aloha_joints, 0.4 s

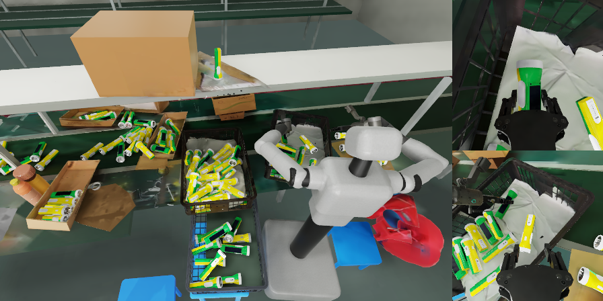R joints 74 57 -71 -99 100 48 -9, 536 -133 219, 52 53 -67, 56 -80 -21, 50. L joints -72 25 87 -57 -119 27 35, 669 141 45, 58 -13 -81, 4 -98 19, 48. Camera -573 515 1195, 67 3 -74, 5 -100 1
[-1.264, 0.439, 1.522, -0.995, -2.071, 0.477, 0.608, 0.67, 1.291, 1.000, -1.242, -1.734, 1.740, 0.837, -0.156, 0.69]

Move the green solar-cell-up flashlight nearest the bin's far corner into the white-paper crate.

[-1.249, 0.427, 1.530, -0.977, -2.058, 0.464, 0.590, 0.07, 1.291, 1.000, -1.242, -1.734, 1.740, 0.837, -0.156, 0.70]
